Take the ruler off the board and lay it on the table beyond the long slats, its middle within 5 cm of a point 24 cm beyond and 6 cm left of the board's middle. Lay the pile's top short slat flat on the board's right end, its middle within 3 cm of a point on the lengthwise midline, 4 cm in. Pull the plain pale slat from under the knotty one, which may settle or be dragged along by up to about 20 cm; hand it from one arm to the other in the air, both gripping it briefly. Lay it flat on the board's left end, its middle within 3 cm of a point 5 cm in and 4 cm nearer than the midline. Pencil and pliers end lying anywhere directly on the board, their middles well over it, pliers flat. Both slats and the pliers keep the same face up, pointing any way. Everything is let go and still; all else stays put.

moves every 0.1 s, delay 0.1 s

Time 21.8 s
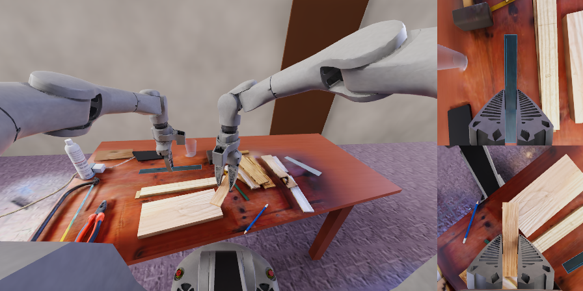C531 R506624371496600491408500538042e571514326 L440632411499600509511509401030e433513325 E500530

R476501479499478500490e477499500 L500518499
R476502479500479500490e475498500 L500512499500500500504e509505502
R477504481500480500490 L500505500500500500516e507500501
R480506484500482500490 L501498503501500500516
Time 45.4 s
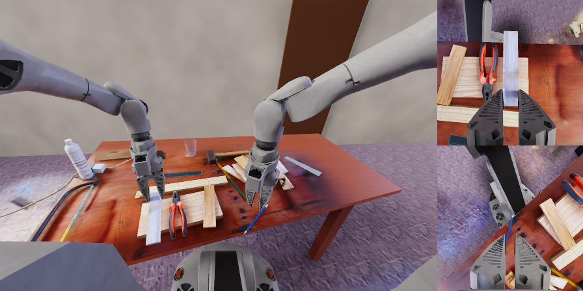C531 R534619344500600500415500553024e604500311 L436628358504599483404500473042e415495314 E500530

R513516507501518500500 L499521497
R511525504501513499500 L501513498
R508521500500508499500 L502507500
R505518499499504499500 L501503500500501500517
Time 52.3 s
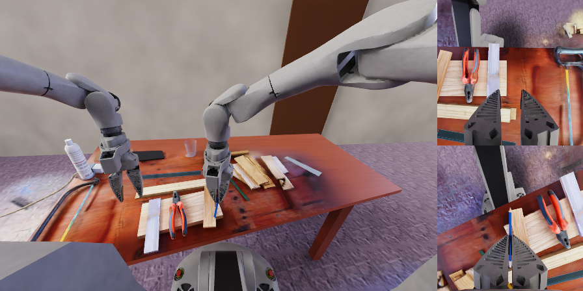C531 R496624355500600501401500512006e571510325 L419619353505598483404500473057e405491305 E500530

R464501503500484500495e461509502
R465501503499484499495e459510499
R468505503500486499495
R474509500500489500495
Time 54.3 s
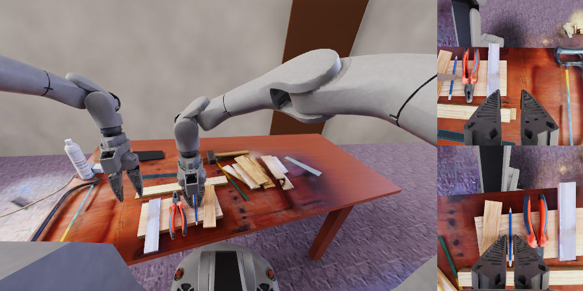C531 R477634357500600500402500482017e548523324 L419619353505598483404500473057e405491305 E500530

hold
R500495500
R500491500
R500480500
R500471500
R499466502
R499466502
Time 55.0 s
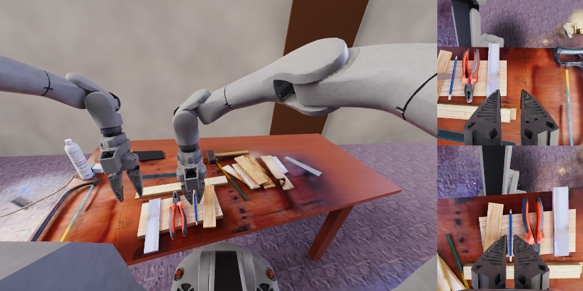C531 R477627357500600500402500482018e549520325 L419619353505598483404500473057e405491305 E500530

R499474502
R500481501
R499489500
R499494500e499492499
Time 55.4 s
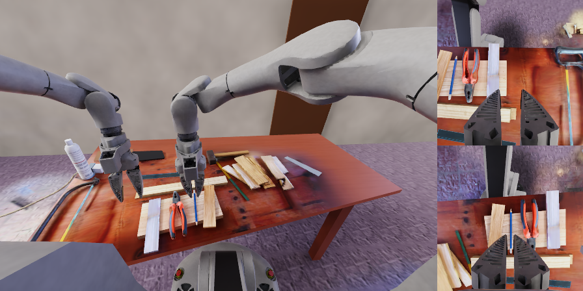C531 R477619357500600500402501482018e550515325 L419619353505598483404500473057e405491305 E500530

R499496500e499493499
R499496501
R498497500
hold
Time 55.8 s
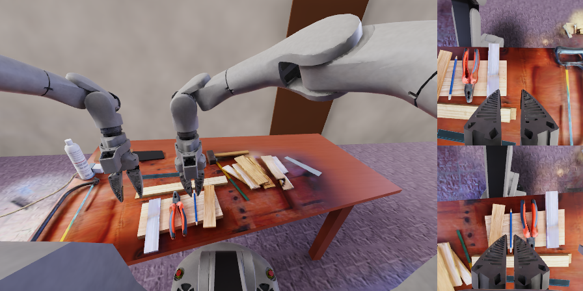C531 R477618357501600500402501482018e549513325 L419619353505598483404500473057e405491305 E500530

hold
hold
hold
hold
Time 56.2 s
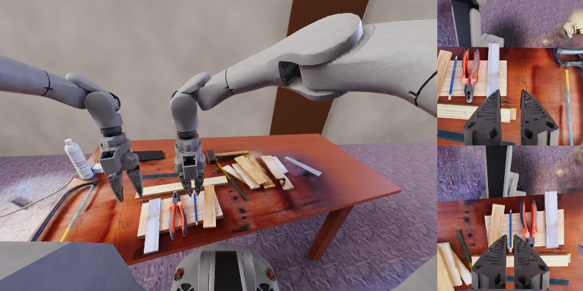C531 R477618357500600500402500482018e549513324 L419619353505598483404500473057e405491305 E500530

hold
hold
hold
hold
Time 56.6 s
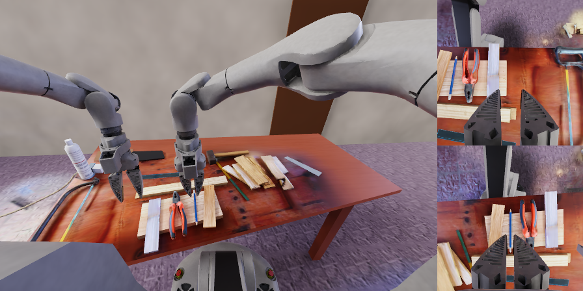C531 R477618357500600500402500482018e549513324 L419619353505598483404500473057e405491305 E500530

hold
hold
hold
hold
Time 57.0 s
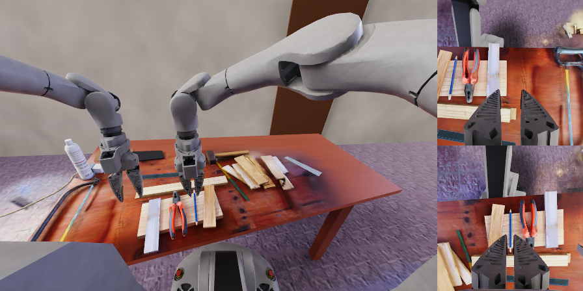C531 R477618357500600500402500482018e549513324 L419619353505598483404500473057e405491305 E500530

hold
hold
hold
hold
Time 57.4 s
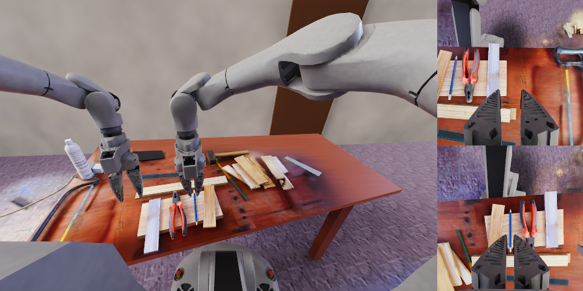C531 R477618357500600500402500482018e549513324 L419619353505598483404500473057e405491305 E500530

done
